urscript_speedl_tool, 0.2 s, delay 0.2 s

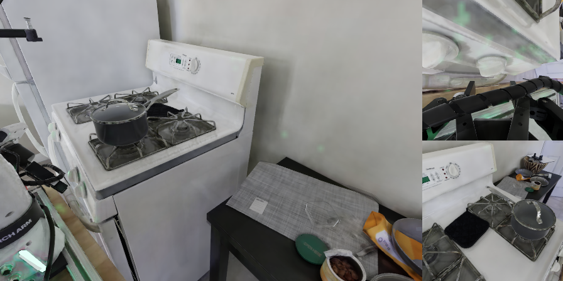R -425 442 444, 73 68 -8, 55 -65 -52, 55. Camera 404, 1 52 86, 100 -2 0

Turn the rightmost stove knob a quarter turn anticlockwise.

speedl(in_tool([0.008, -0.007, 0.050, 0.00, 0.00, 0.00]), a=5)
rq_move(97)
